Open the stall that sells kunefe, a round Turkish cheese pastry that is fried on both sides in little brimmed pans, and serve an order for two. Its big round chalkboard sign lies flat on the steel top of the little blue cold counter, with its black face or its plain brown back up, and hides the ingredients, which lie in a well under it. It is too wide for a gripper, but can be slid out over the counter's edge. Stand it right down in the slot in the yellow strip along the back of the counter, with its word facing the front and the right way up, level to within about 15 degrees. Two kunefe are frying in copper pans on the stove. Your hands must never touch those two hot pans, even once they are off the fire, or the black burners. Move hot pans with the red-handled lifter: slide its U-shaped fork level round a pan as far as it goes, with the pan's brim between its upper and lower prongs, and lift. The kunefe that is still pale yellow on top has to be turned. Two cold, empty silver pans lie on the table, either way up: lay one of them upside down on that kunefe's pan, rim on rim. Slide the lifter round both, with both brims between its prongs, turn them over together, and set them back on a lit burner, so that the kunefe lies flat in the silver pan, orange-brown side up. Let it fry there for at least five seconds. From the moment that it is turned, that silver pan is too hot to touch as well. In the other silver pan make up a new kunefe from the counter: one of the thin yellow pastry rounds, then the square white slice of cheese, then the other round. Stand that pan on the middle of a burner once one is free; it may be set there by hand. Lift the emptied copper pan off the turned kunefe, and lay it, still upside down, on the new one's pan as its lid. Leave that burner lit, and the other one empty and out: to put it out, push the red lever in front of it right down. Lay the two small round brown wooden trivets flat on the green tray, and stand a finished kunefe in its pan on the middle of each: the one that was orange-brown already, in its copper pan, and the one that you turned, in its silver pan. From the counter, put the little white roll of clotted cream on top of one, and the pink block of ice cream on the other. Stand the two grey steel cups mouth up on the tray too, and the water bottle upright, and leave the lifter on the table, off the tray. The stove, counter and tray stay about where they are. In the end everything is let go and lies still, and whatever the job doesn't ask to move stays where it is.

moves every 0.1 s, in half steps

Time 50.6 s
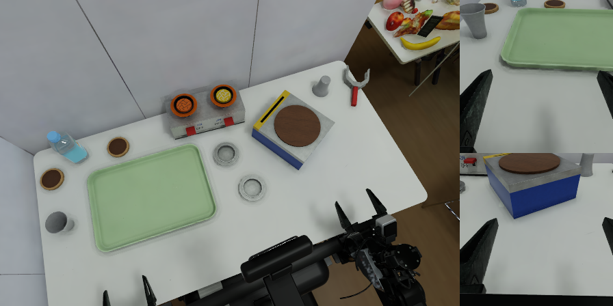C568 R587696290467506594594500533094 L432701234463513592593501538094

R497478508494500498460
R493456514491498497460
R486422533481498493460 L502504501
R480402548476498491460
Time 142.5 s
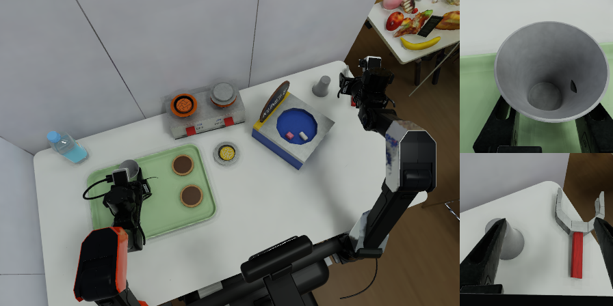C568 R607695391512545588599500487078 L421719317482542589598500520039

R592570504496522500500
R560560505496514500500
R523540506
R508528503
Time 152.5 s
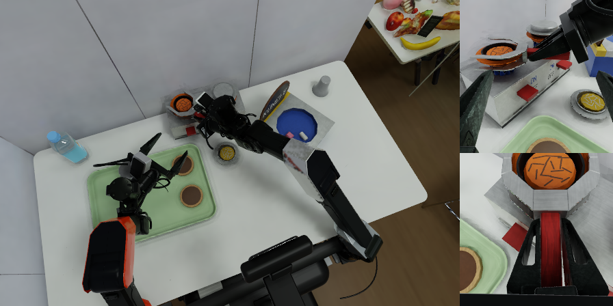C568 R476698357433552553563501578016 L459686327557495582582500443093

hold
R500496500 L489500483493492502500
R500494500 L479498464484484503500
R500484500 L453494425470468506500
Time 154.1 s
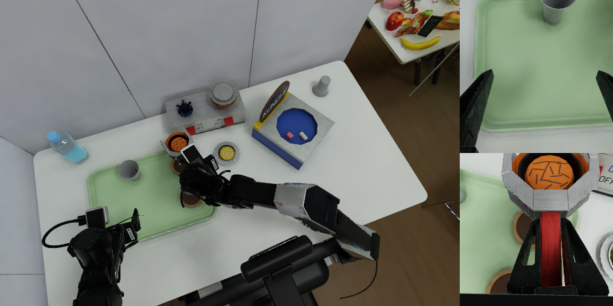C568 R470700319453554570584501555016 L425690277481564574597500525093

R491602439498518495490
R492590452498512495490
R493570467499508497490
R498538489
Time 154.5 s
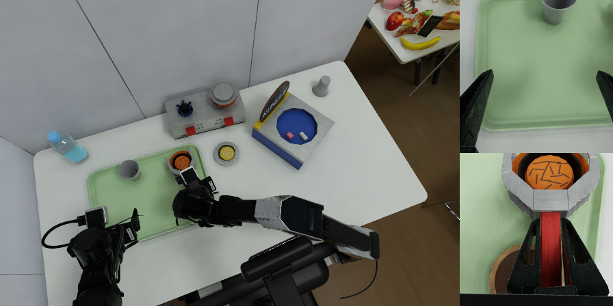C568 R469716311461557572588499548016 L425690277480564574597500526093

R499520497
R500514500
R500512500
R500510500
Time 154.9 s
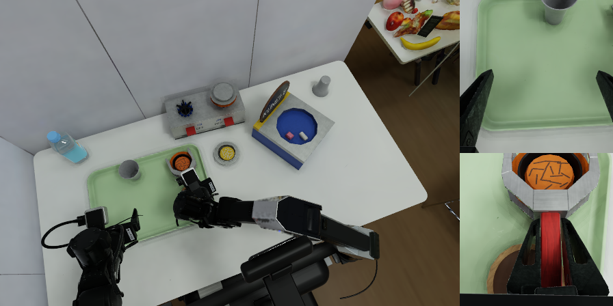C568 R469719311460556573588500547016 L425690277480564574597500526093

R503506499
hold
hold
hold
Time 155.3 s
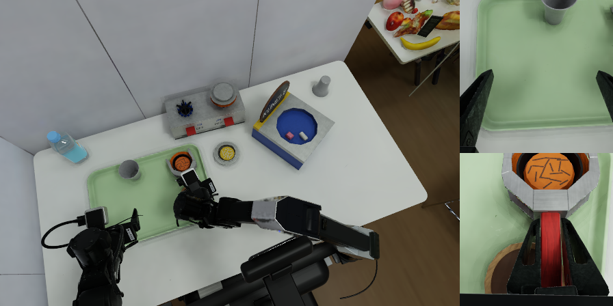C568 R469719311461556573588500547016 L425690277480564574597500526093

hold
R501498496
R503496492
R508494484
R513492477
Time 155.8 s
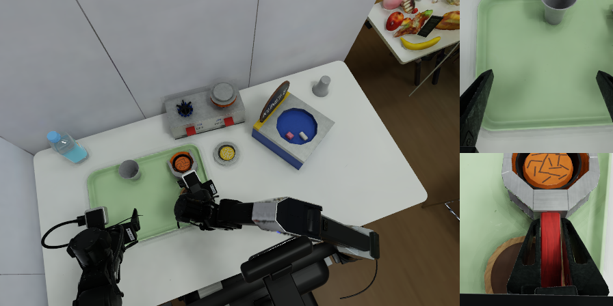C568 R470719309461556573588500547016 L425690277480564574597500526093

R513492475
R512494474
R513496475
R514498473
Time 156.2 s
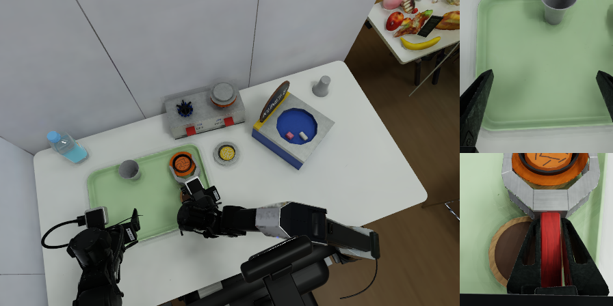C568 R473719304461556573588500547016 L425690277480564574597500526093

R513498475
R513496475
R519494466
R522492457
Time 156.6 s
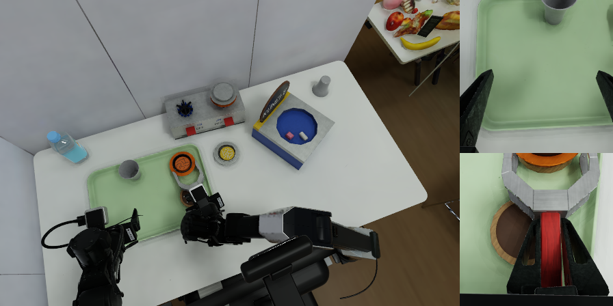C568 R476719298461556573588501547016 L425690277480564574597500526093

R527484461 L519504513502502501500
R532476471 L537508527504504500500
R551448500501498498490 L575516558508508501500
R565422520 L599528577512510502500
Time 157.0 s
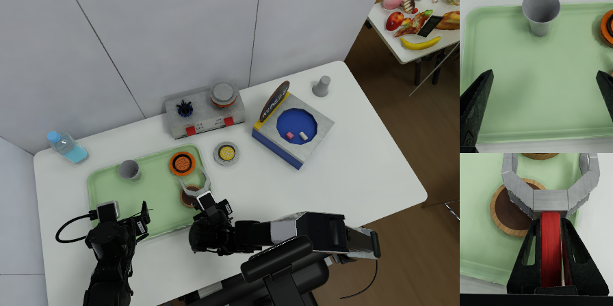C568 R483713294461556573588499548016 L433689284480559579597499525093

R574404530 L620536589512516502500
R575400532500500504490 L623542588510516502500
R591408536 L624542591509514503500
R606414541499498502490 L622544590509512503500
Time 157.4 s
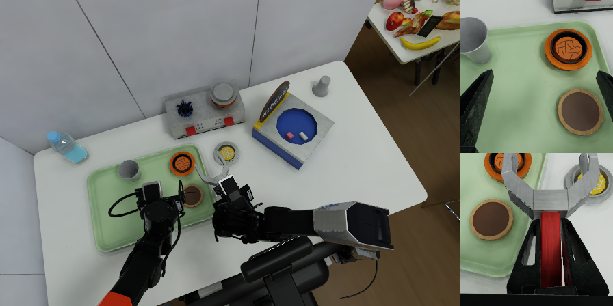C568 R498696300459556572587500549016 L456694300486550586599499516093

R626434547 L623542593510512502500
R635450550501500503490 L623544593509512503500
R641476552502500501490 L623544593511512504500
R641490552 L623546593511512504500
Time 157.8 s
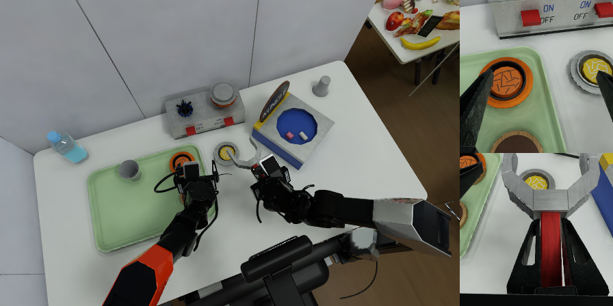C568 R523689310458556571586499551016 L478699318492541591600498509093

R644498554499500502490 L615546587509510503500
R644500554 L608544583509510503500
R637498551 L578544561507508505500
R626500545 L550548542503504503500
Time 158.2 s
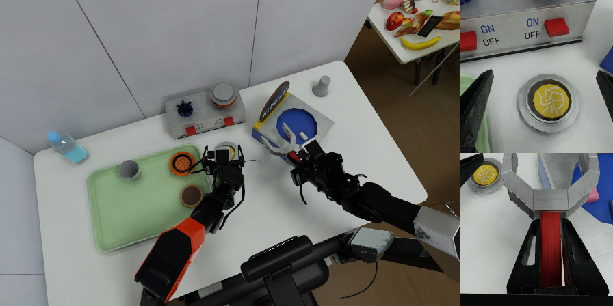C568 R548690320456557569585500553016 L496704332497535594600499503093

R592498534501504503490 L522542521
R562496523 L510528512
R528498510 L505514504
R511498504 L503504503
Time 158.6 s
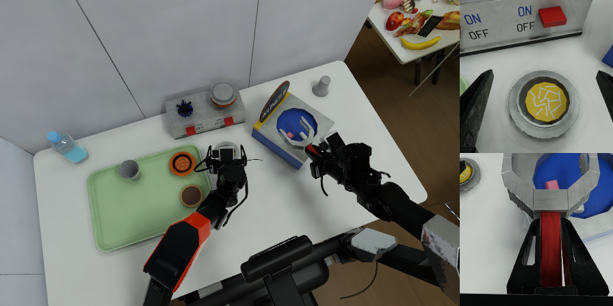C568 R559690324457556571586501551016 L497709334497535594600500503093

hold
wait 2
L501514503
L502530507
L501560513
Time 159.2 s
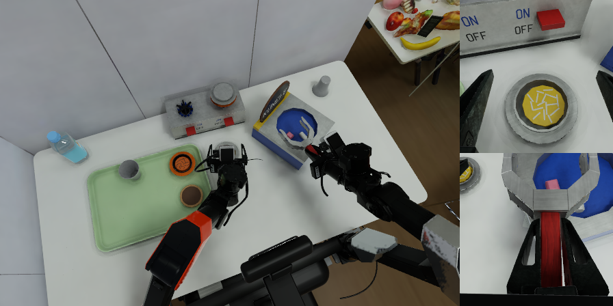C568 R559690323457556570586501551016 L498710335498533594600499503093

L501584520
L498580516
L496564511
L499530504
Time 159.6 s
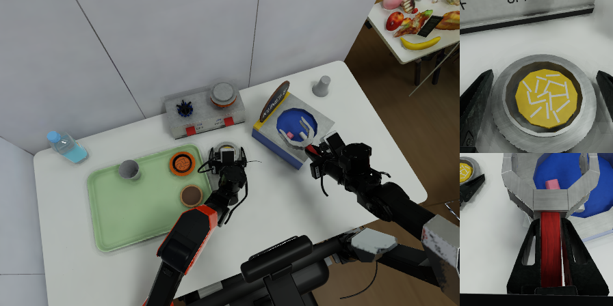C568 R559690323457556570586501552016 L498723338497535594600500503093

L499510502
hold
hold
L500500500502500501460
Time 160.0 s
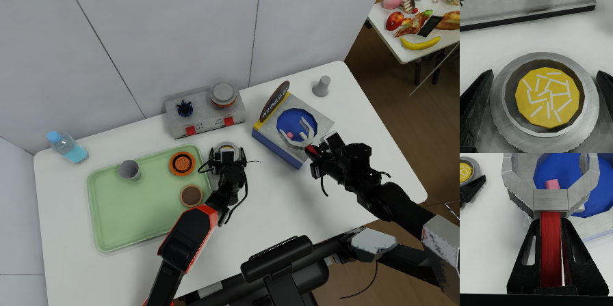C568 R559690323457556570586501552016 L498723338497535594600500503089

L500500500502500501460
L500500500500500500460
L500500500500500500460
L500500500500500500460
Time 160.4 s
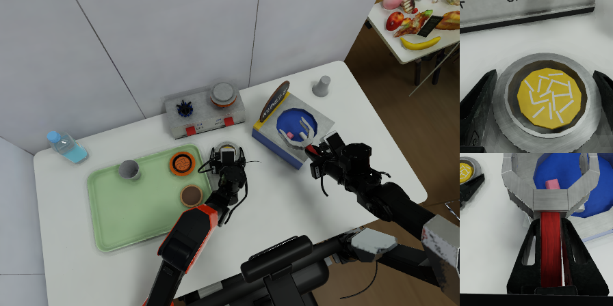C568 R559690323457556570586501552016 L498723338497534594600500503086

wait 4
L500486500
L500472500
L491440507
L483408517503504499490
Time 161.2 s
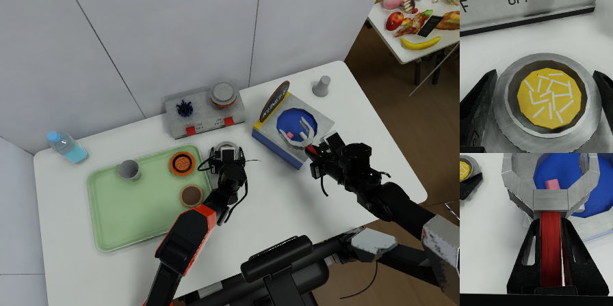C568 R559690323457556570586501552016 L497720338497537593600502502086

L469378533505506498490
L458372540506506496490
L452384544505506498490
L452398544505506498490
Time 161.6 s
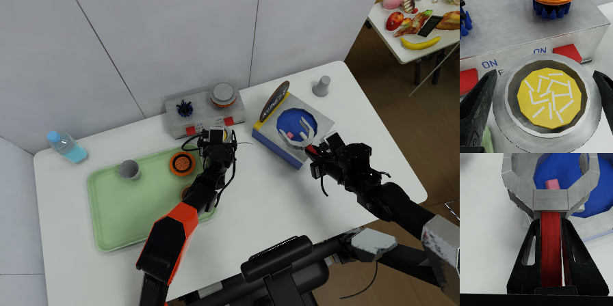C568 R559690323457556570586501552016 L490700345503536593600501496086

L441428555503506499490
L430452563503506499490
L411478578503504499490
L404500586500504500490
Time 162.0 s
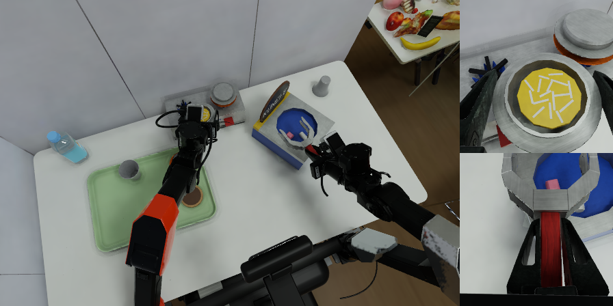C568 R559690323457556570586501552016 L477690358509533594600500491086

L413512581497504501490
L425512570497504501490
L457526542
L482538521
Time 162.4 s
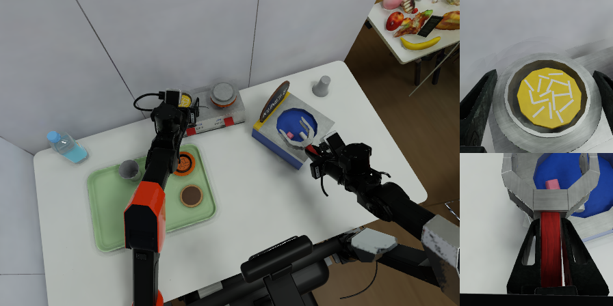C568 R559690323457556570586501552016 L464693369510534593599500489086

L500536506
L502528501
L502514501
L503504499
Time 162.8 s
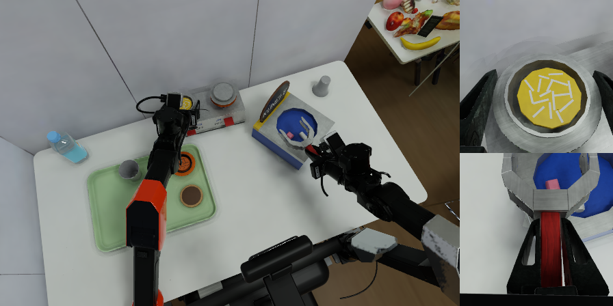C568 R559690323457556570586501552016 L464697370510534593599500489086

hold
hold
L501502498498502499514
L501502498498502499509
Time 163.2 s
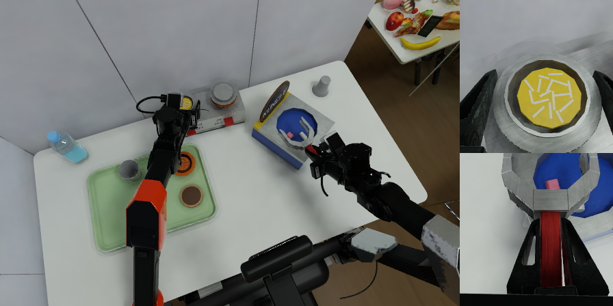C568 R559690323457556570586501552016 L464697370511534593599500488089

L500502500500500500508
hold
hold
hold
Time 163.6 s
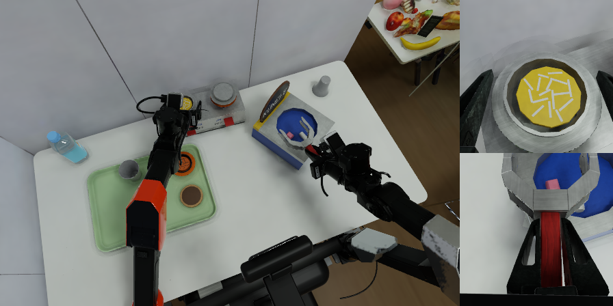C568 R559690323457556570586501552016 L464697370511535593599500488093

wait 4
R489504494 L500486496
R477504487 L501472492
R437498479502504501490 L498444478503504499500
R406492478504506501490 L495424466505506498500
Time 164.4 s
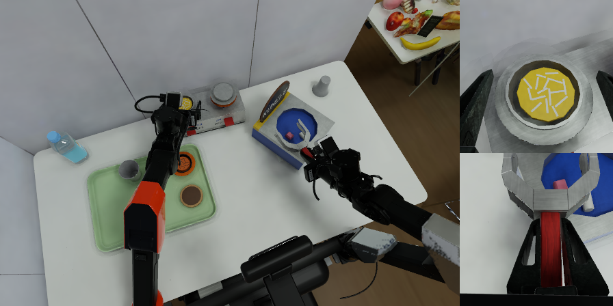C568 R553689321460555573588500548016 L464693367513535593599499486093

R374470494502502501490 L492430435517516495500
R368450517502506501490 L484450411526526493500
R369458537502508501490 L474476380529534490500
R376480541502508501490 L474482358535542485500
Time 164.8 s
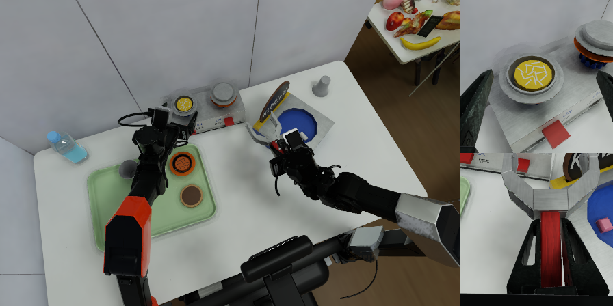C568 R529681324463553577590501543016 L463685352532518593595498467093

R396534551501508498490 L474492352535544485500
R409572556501508498490 L472498351537542486500
R432590556500508496490 L477506389525528490500
R444586554500508496490 L485514432513516494500
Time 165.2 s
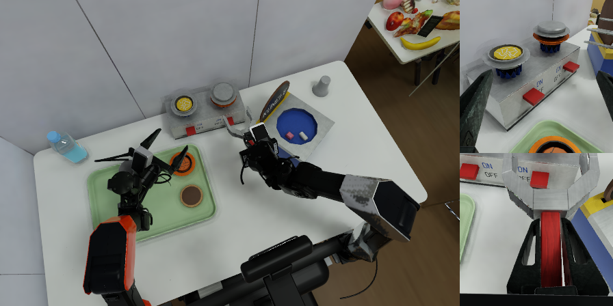C568 R514692334467553578592500539016 L459684329555497584584500445093

R464550551501506498490 L496508471505508498500
R474524548 L496506492
R481504544 L498506499
R480500542 L498504499
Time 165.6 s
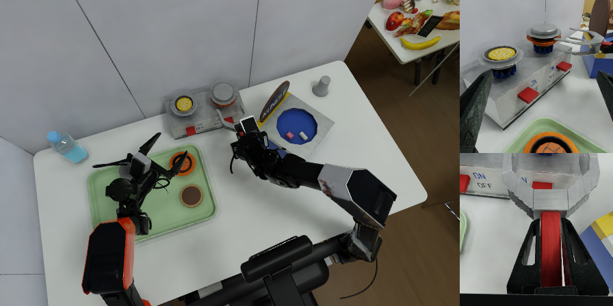C568 R509696342469552579593500537016 L459684327557494582582501443093

R486502531
R492504523
R496504511
R498502506
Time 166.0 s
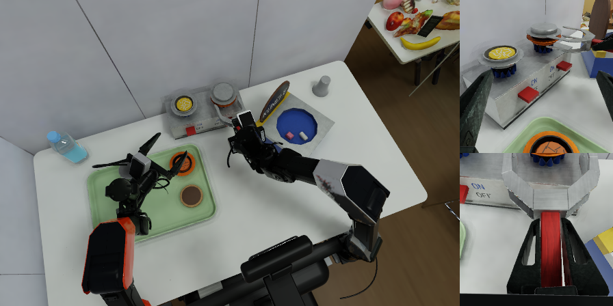C568 R508696345469552579593500537016 L459685327557494582582501443093

hold
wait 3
R499502504
R499502504
R498502506
